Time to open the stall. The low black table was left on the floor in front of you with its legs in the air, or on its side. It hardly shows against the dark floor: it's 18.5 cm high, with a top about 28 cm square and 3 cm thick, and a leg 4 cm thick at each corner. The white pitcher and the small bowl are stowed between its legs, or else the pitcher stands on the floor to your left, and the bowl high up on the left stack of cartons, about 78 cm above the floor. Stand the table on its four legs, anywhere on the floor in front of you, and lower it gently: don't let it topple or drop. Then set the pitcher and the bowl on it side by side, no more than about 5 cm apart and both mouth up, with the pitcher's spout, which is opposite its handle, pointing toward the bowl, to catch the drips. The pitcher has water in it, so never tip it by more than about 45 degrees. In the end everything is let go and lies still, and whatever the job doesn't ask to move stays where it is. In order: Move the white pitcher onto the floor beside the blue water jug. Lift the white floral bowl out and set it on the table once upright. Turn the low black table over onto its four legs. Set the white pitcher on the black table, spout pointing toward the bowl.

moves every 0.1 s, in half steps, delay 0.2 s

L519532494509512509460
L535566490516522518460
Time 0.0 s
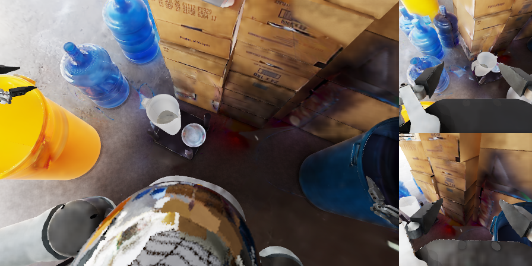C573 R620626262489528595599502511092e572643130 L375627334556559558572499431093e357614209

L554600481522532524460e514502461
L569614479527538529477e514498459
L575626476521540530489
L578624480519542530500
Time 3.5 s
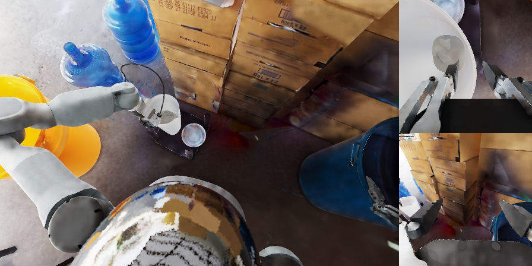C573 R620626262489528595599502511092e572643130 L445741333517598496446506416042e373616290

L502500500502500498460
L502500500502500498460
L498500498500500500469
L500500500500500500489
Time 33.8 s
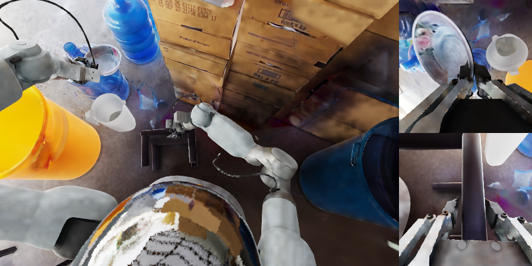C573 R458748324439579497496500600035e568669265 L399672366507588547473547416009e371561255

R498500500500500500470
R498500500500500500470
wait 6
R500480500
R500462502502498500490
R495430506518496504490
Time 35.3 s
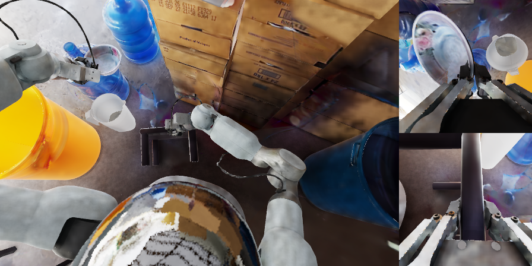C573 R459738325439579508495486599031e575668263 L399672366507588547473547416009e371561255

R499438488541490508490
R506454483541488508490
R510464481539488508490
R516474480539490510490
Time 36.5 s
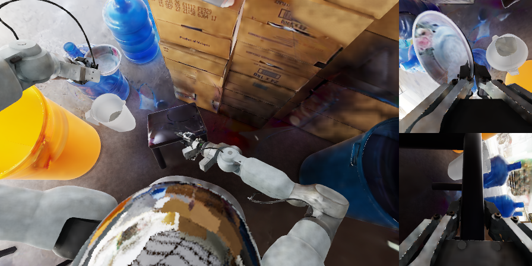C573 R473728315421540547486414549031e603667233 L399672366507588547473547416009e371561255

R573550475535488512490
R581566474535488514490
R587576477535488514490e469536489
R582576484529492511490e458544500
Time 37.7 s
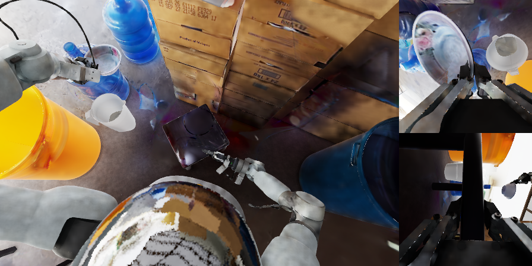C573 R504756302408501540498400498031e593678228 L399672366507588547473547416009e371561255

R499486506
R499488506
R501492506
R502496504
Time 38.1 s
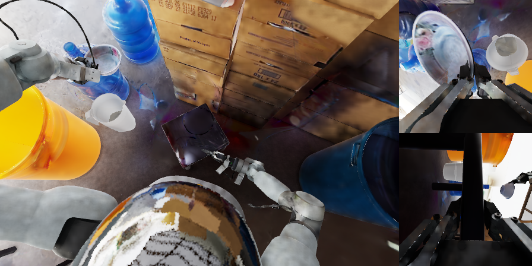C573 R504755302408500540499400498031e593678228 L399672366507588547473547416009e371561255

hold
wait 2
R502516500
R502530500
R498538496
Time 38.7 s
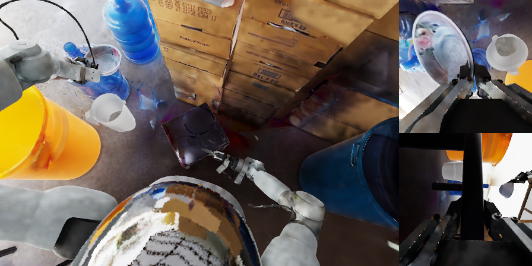C573 R504754303409499541500400497031e592679229 L399672366507588547473547416009e371561255

R499536490
R501526492
R499520494
R499516494
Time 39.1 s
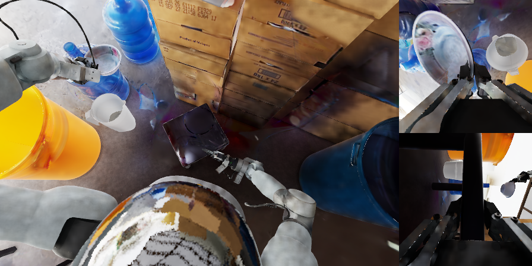C573 R504759304409498541500400497031e587682231 L399672366507588547473547416009e371561255

R497514492
R497510492
R497508492
R497506492
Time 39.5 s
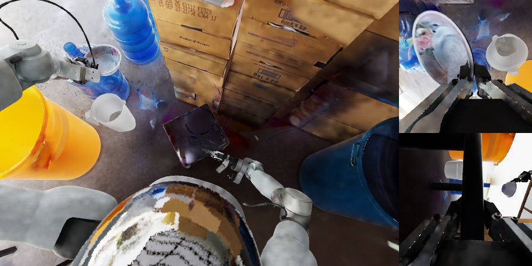C573 R504761304409498541500400497031e585682231 L399672366507588547473547416009e371561255

R497506492
R497506492
R499504494
hold
hold
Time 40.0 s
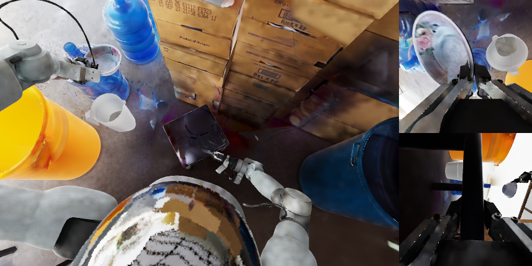C573 R504761303409499541500400497031e585683231 L399672366507588547473547416009e372561255

hold
R500502500500500500538 L531520491500510500492
R500502500500500500538 L560538482500522500492
R500504500500500500533 L594562465498536500492
R504510498500500498514 L607570459498544500492
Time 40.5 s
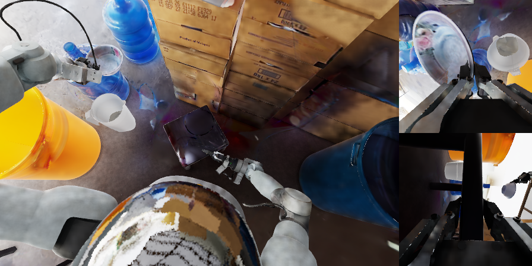C573 R504760303409498541501400497044e585683231 L402674365508588547469547417009e371562256

R504512496 L616576452498548498492
R502510496 L614574451498548498492
R528508485 L612574451498548498492
R553508471 L611572453498550498492e493560554
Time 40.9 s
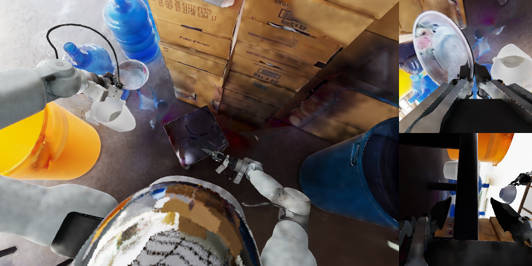C573 R504760304409497541501400496067e585682231 L423688358522588542444547431009e370568263

R588488461499496488500 L612574451498550498492e500560562
R605464456498490478500 L611572453498548498492
R599414472501484468500 L609572453498548498492
R572384479504480460500e635356435 L607572455498548500492
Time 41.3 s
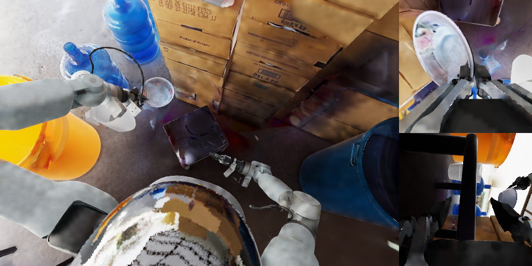C573 R517760297408504539495400497067e594676227 L445703349536588531423547456009e371577276

R562362482506478460500e610354431 L605572454498546500492
R560362484506478462500 L605572456498544500492e575538592
R556378488506480464500 L603574456498542500492e580548587
R550396487505482468500 L607572457498540500492
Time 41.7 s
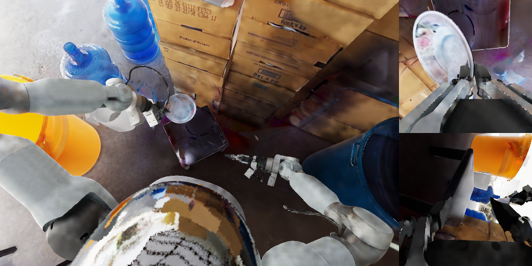C573 R536741292409533526465407494067e619649215 L468717340544588517413547484009e385582295

R535422490504486476500 L607570457500538500492
R524444496504490484500 L607570459500536500492
R510472497501494492500 L594564465500532500492
R504490502 L583556470500530498492e573558536
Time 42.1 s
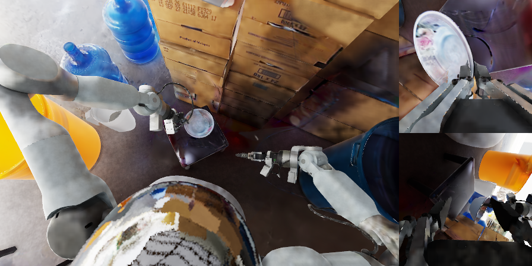C573 R546723290416551517447416488067e627631206 L490732331547588503412546510009e404591311

L558540480500520500492e548548521
Re503486510 L544530484498514500492
Re503486510 L523514494500508500492
L506506501
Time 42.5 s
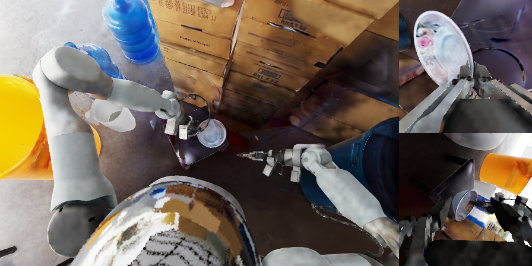C573 R547721290417553516445418486067e627629205 L505742325546588494415546526009e418601319

hold
hold
hold
hold
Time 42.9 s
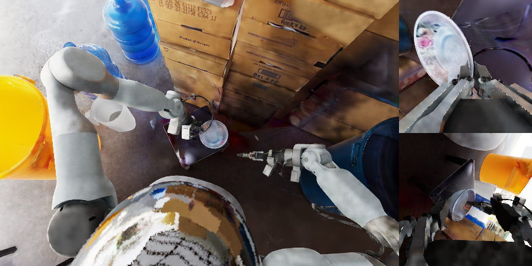C573 R547721289417553516445418486067e628628206 L507743325546588493416546528009e421602320

hold
hold
L498514498497498494492
L498526496493498489492
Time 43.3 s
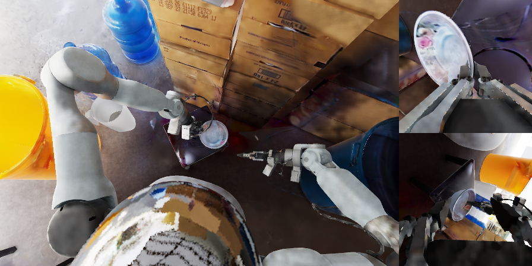C573 R547721289417553516445418486067e628628206 L507743324546588493416546528009e421603320

L492532497495500493492
L496526502496500496492
L498518502
L500514500
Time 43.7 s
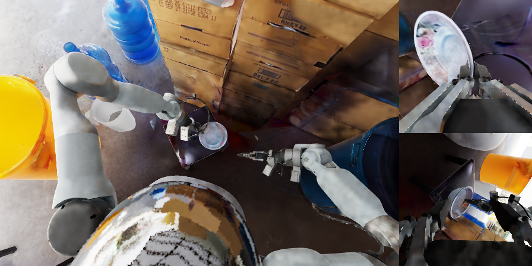C573 R547721290417553516445418486067e628627207 L506748324551585490419552526009e420607320

L502508500
L502504500
hold
hold
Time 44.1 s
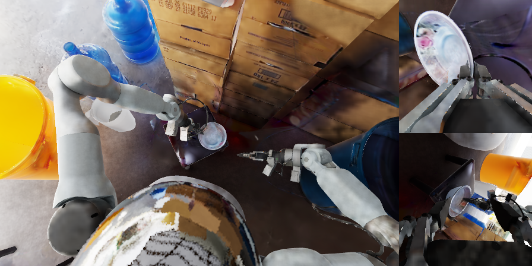C573 R547721290417553516445418486067e628627207 L506751324551585490419552526009e420610320

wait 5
L502500500500500500534
L502500500500500500534
L500500500500500500528
L498502500500500500510
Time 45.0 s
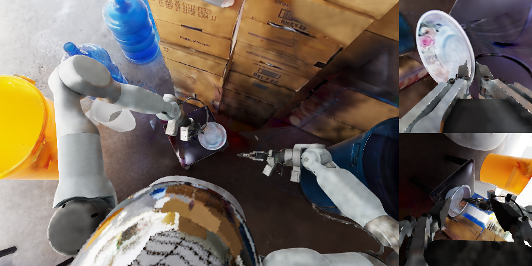C573 R547721290417553516445418486067e628627207 L506750324552585490419553526022e420610320

hold
hold
hold
hold
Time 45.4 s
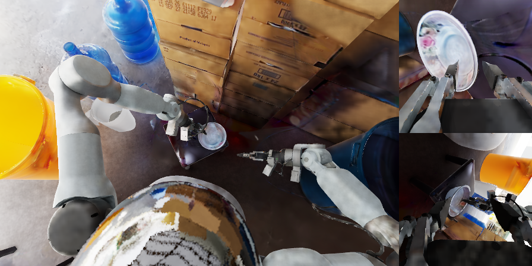C573 R547721290417553516445418486067e628627207 L506750324552585489419553526041e419609320

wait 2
L484474502
L467448505
L442426514508500503500
L424418514514500503500
L402444518529500507500
L383474520543502510500
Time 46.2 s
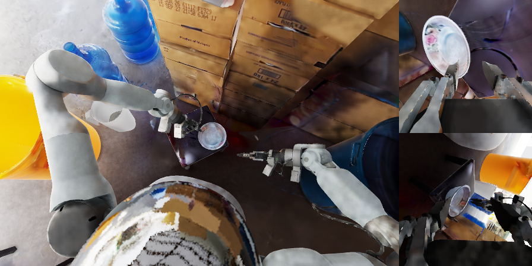C573 R547721290417553516445418486067e628627207 L495738327550586494418550529041e408599315

L377490507543502512500e402482438
L378490512543500514500e404492434
L380488514535500514500
L380486514527500515500
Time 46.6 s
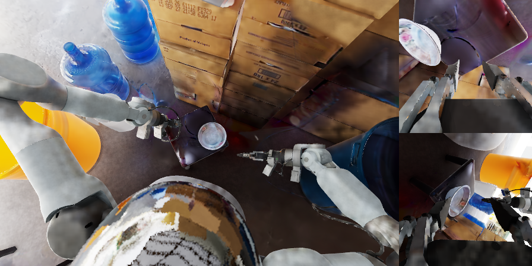C573 R547721290417553516445418486067e628627207 L472735333543588520415532542041e392592305

L375484519518498518500
L378484518510496519500
L375480523498494522500
L373480521490494523500
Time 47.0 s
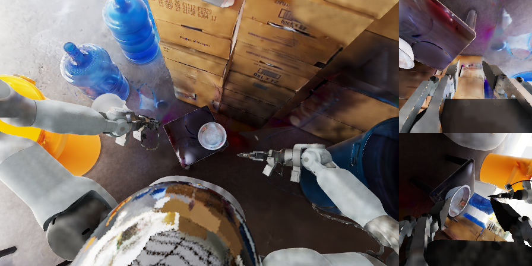C573 R547721290417553516445418486067e628627207 L446732336532588536413513547041e379587293

L372474531488494523500e499452472
L371476527483492524500e510456485
L385476528484492522500
L397478528486494521500
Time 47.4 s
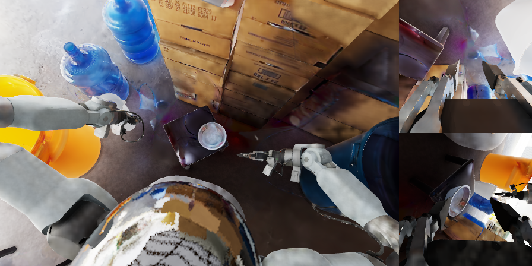C573 R547721290417553516445418486067e628627207 L420729339515595528410502543041e378579286

L422486520490496515500
L444488516495496510500
L473494507
L493496507
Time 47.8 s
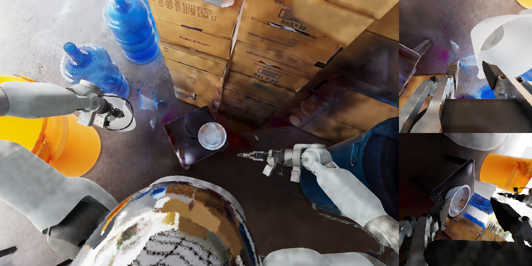C573 R547721290417553516445418486067e628627207 L401726343502598519408494540041e381573287

L502496502
L502498502
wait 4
L501522506
L501544512500496500500
L496570516500494500500
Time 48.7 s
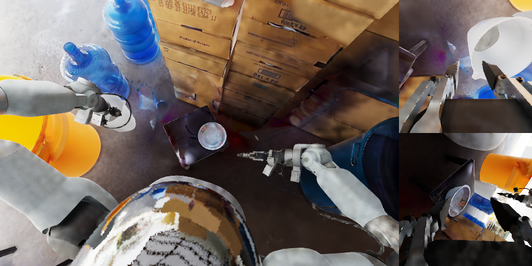C573 R547721290417553516445418486067e628627207 L399726344501598518408494539041e382574288

L494582521500492500500
L492578519500492502500
L492568519500494502500
L494550516
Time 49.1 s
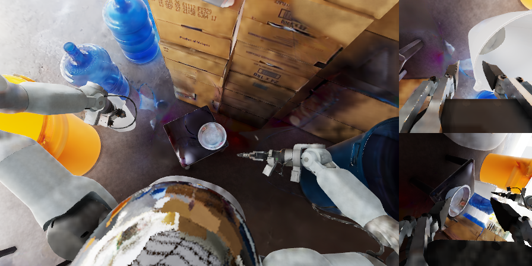C573 R547721290417553516445418486067e628627207 L399739347501598518407494535041e383584295

L497536514500496500500
L499518508
L498506504
hold
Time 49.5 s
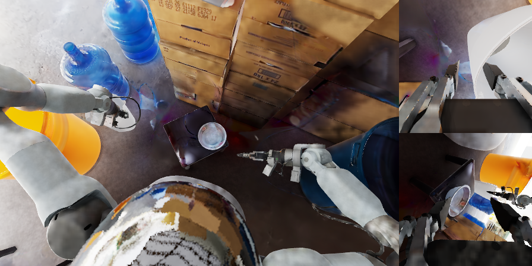C573 R547721290417553516445418486067e628627207 L399749349500598517406494532041e386592301

hold
hold
hold
L500500500500500500460
L500500500500500500460
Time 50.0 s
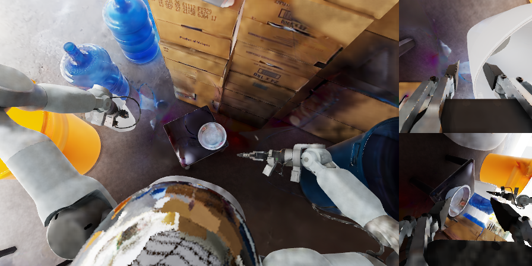C573 R547721290417553516445418486067e628627207 L398749350500598518406494532041e386593301

L500500500500500500470
L500500500500500500490
hold
hold
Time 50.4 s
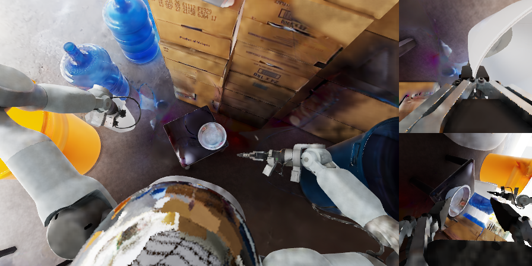C573 R547721290417553516445418486067e628627207 L399749350500598517405494532005e386592301

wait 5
L498474500502500502496
L498450500
L535418494502504502496
L574398487504508500496
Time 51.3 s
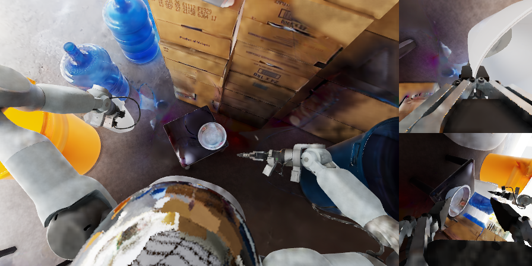C573 R547721290417553516445418486067e628627207 L398747348498599517405493532005e385590299

L603394472502512498496
L613398461502514496496
L609400459500520498496e506434462
L608398465500526498496e514434465
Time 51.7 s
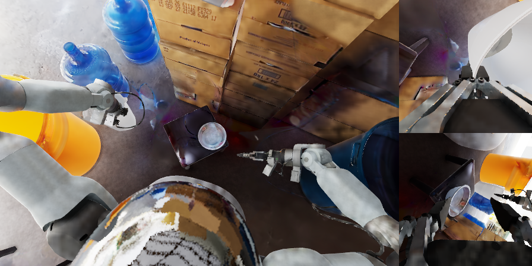C573 R547721290417553516445418486067e628627207 L410728343498598518407491536005e385576292

L609394475502534498496
L609392479504540498496
L615402478502544498496
L619412472502544498496e564428480
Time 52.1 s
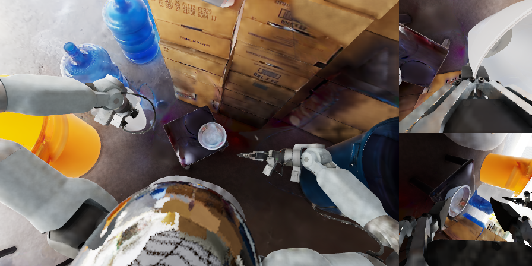C573 R547721290417553516445418486067e628627207 L430708335501599517416491554005e389562286

L630440463502538496496e582438502
L635464460502532498496
L640490450500524498496
L638506446500520498496
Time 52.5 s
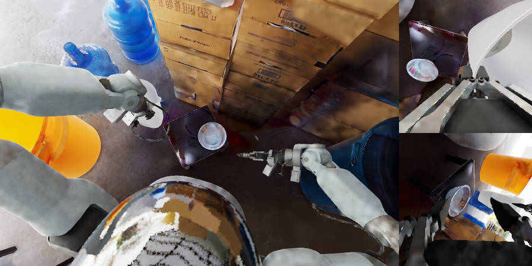C573 R547721290417553516445418486067e628627207 L454694328506598517434491575005e402550284

L624510452500518498496
L611508459500516498496
L583504472502512500496
L564500484502508498496
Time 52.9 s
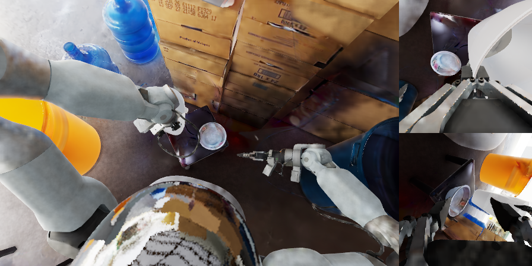C573 R547721290417553516445418486067e628627207 L480695317509598515444493583005e420548292

L534498499
L516496504e499506506
L507496507
L508496505
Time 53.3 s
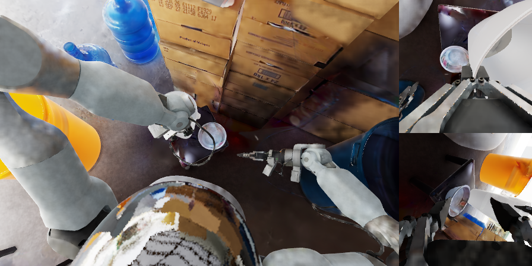C573 R547721290417553516445418486067e628627207 L489696314510598515448492585005e429549295

L510496505
L510494505
L508496505
L504498502
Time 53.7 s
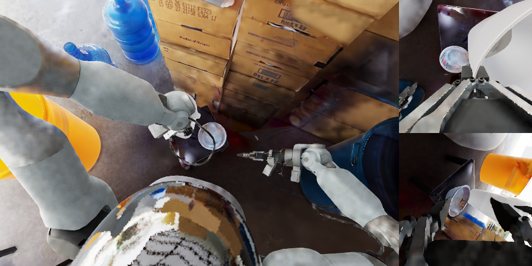C573 R547721290417553516445418486067e628627207 L489696314510598515448492585005e429549296

hold
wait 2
L498514502
L494528503
L492530501
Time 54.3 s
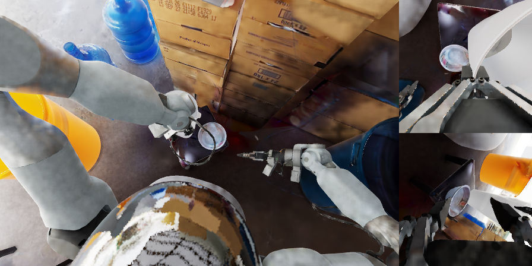C573 R547721290417553516445418486067e628627207 L490696315510598515448492585005e429550296

L490526499498498504496
L496518500e494522519
L496514502e488522517
L498508500
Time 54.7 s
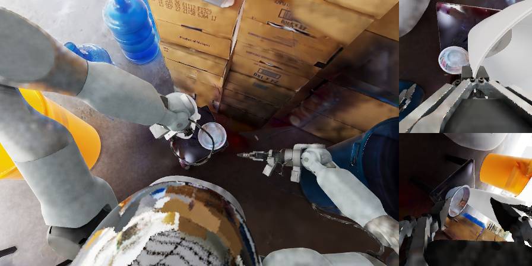C573 R547721290417553516445418486067e628627207 L489701315510598515448493585005e430553299

L498506498
L498504500
L498504500
hold
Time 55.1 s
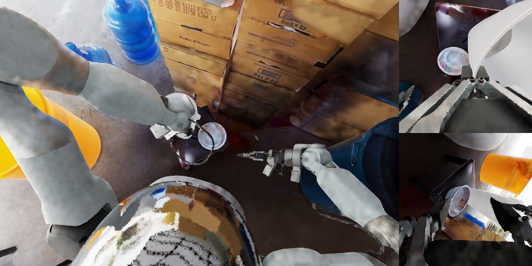C573 R547721290417553516445418486067e628627207 L489702315510598515448493585005e428555301

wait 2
L498502498500500500538
L498500498500500500538
L499502490496500500531
L497504490496500500512
L497504494
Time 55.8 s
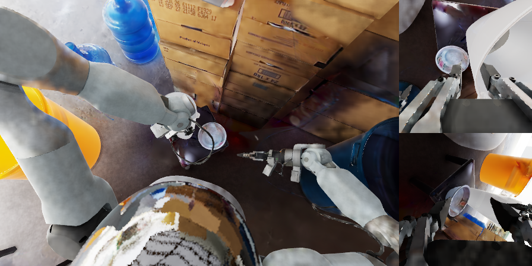C573 R547721290417553516445418486067e628627207 L490702316510598516448491585035e428555301

L496504496
L498502496
hold
hold
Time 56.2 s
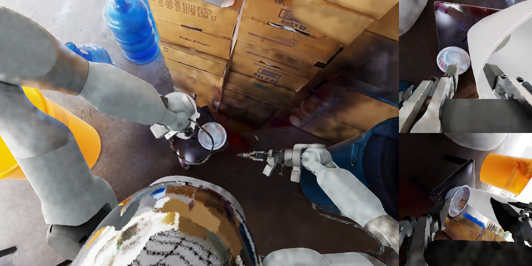C573 R547721290417553516445418486067e628627207 L489702316510598515448492585042e428555301

hold
L498480496
L495458493
L497432492
L495420489
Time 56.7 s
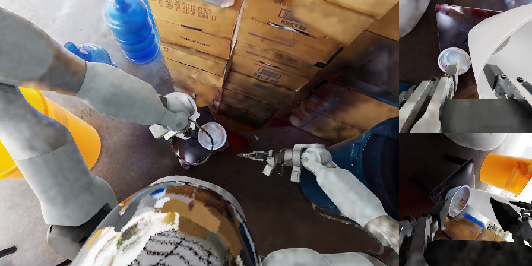C573 R547721290417553516445418486067e628627207 L489700315510598514448493585042e427553299

L497424492
L497432492
L499450494
L500464498e504468458
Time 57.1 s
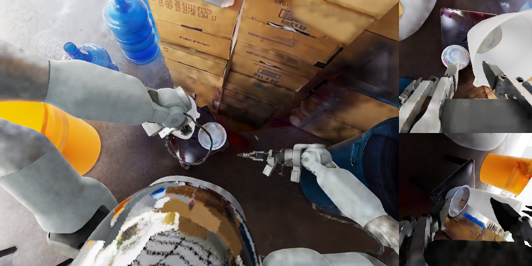C573 R547721290417553516445418486067e628627207 L487684312510599514448493585042e420545288

L498482498e513476471
L498492502
hold
hold
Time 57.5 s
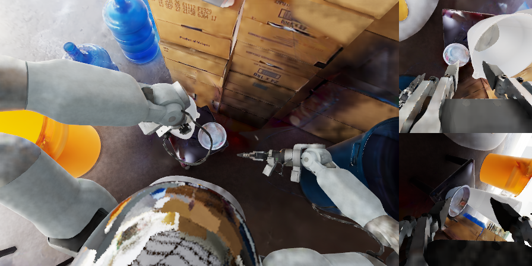C573 R547721290417553516445418486067e628627207 L487679312510598515448493585042e419541282

hold
hold
hold
hold
